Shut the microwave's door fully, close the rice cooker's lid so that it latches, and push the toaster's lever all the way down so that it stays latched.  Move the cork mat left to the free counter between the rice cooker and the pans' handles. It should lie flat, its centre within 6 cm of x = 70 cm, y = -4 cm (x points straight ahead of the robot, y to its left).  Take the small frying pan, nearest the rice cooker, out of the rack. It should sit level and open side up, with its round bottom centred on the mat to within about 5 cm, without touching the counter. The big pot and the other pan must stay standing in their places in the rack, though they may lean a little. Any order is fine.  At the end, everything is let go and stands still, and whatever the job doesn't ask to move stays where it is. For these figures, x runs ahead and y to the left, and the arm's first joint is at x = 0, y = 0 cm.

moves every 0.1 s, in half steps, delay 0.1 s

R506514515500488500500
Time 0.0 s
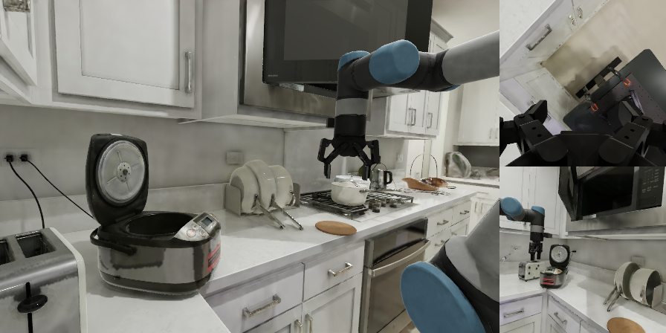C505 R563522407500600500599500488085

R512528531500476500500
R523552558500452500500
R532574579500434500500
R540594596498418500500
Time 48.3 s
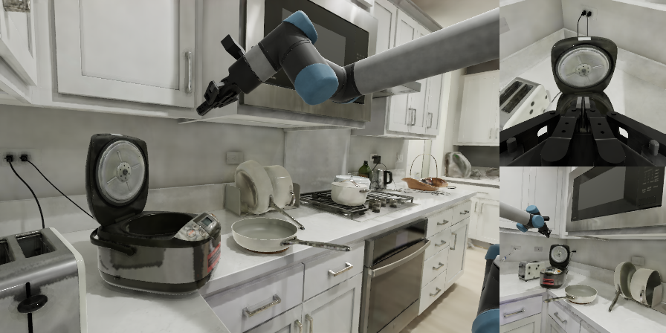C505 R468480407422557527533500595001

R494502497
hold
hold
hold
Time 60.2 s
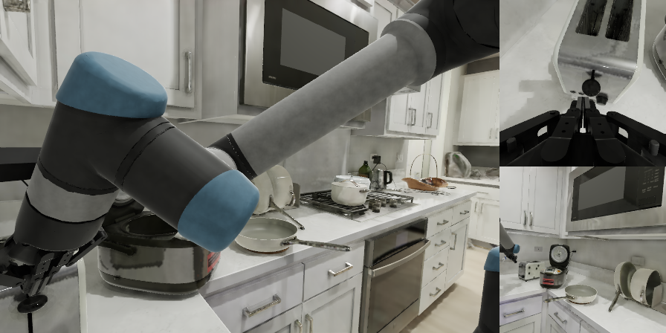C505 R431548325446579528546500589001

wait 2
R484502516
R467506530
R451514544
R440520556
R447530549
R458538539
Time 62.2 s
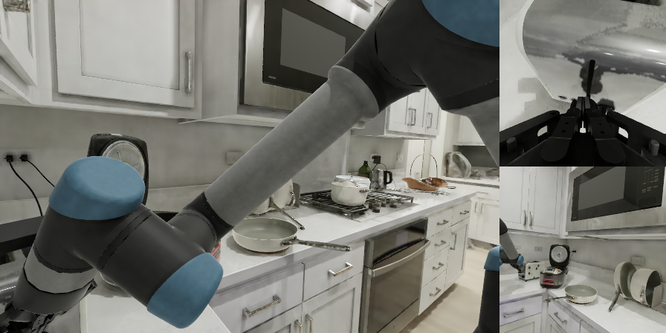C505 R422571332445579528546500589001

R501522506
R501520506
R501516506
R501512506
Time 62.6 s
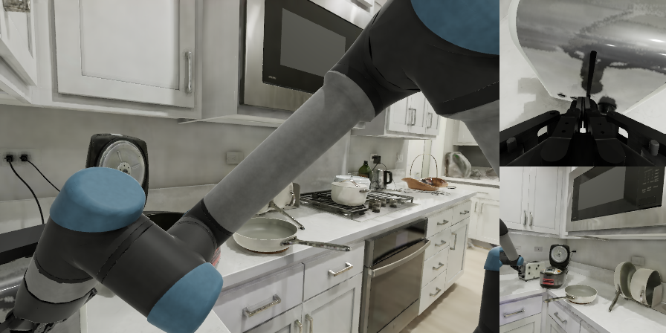C505 R422573332445579528546500589001

R501508506
R501506506
R501504506
R501504506
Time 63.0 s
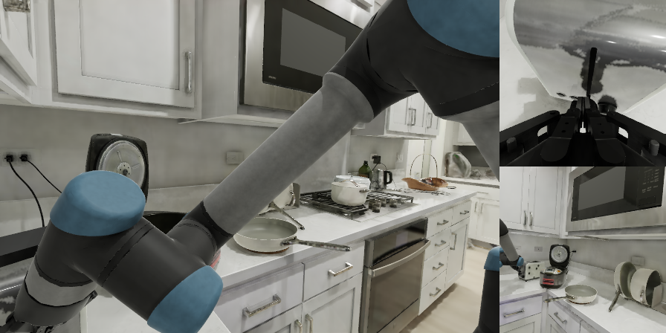C505 R422574333445579528546500589001

R500504504
R500504504
R500504504
R500504504
R500504504
R500504504
R500504504
R500504504
R506486501
R510466497
R515444492
R519422488
R524404481
R527392477
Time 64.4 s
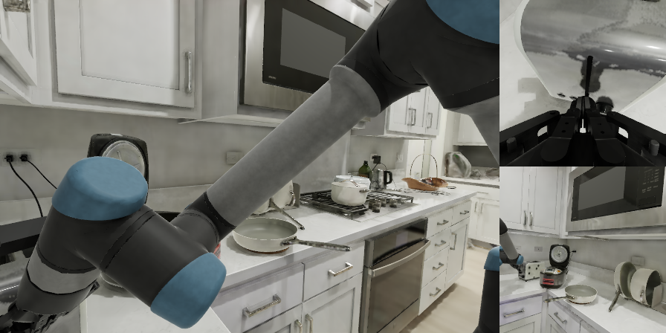C505 R423569332446579528546500589001

R529380472
R533372470
R529380472
R527392475
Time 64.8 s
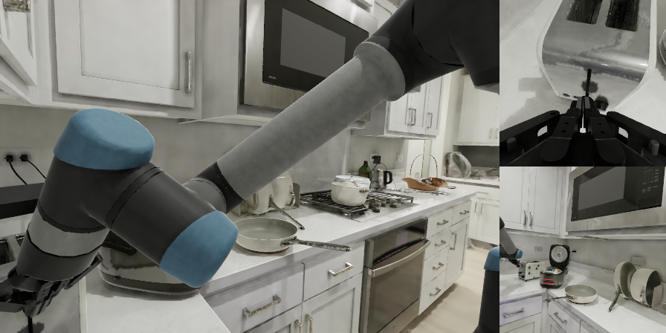C505 R427557330446579528546500589001

R518418480
R510442485
R505462489
R501474492
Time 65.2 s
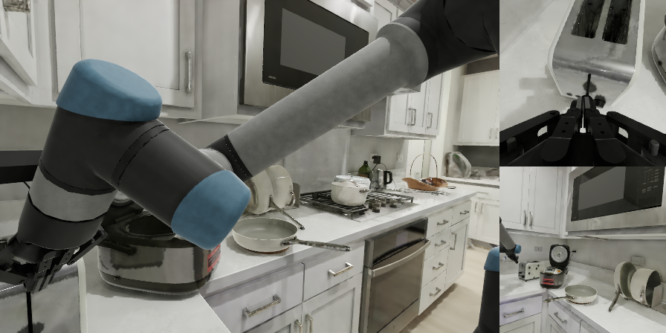C505 R430548328446580528546500589001

R499480494
R500484496
R498488496
R498494498
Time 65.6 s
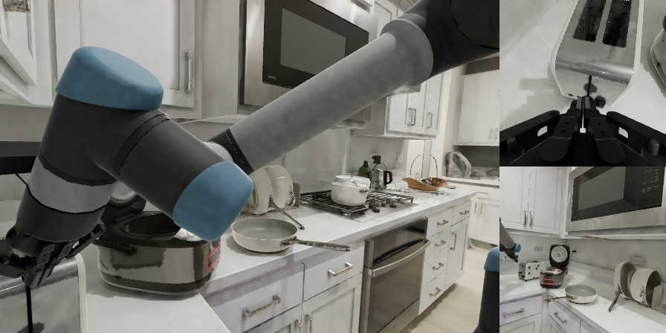C505 R430546327446579528546500589001

hold
hold
R500504502
R500504502
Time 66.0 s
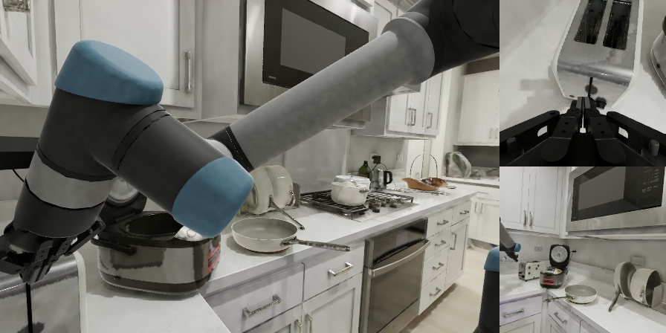C505 R429545327445579528546500589001

R500504502
R500504502
R500504502
R500504502
R500504502
R508486519
R514466537
R526430569500500502499
R536398596502502504499
R541372622
R543356640503502506499
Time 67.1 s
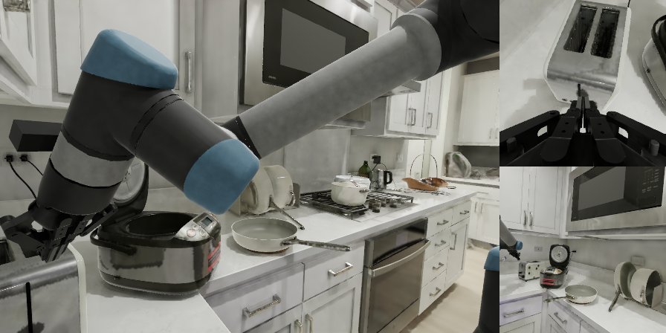C505 R432538334445578529546500589001

R537350655503502506499
R530350664505502507499
R517352673505504507499
R507354678505504509499
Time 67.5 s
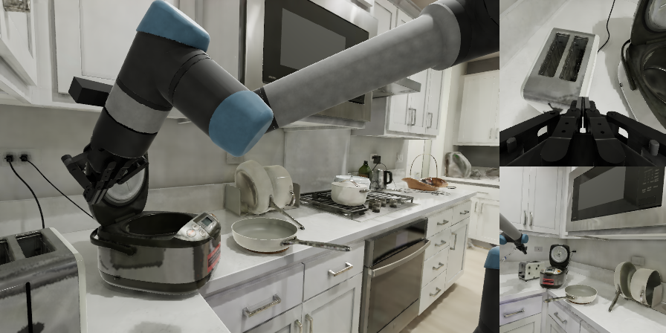C505 R436519354443577530547500588001

R494360684505506509499
R486364689505506509499
R470372691505508509499
R459380694505508509499
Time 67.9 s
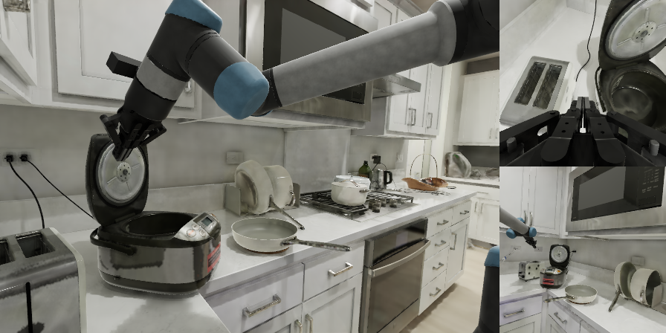C505 R435503376441574533549500587001

R436398693505508509499
R418412691505508507499
R393434682505508505499
R374452672502508504499
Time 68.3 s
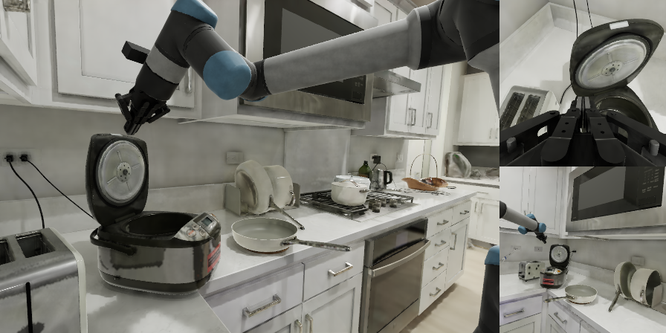C505 R428493396440571536552500586001

R355470652502506504499
R343484636500506502499
R332498611
R326508591500504498499
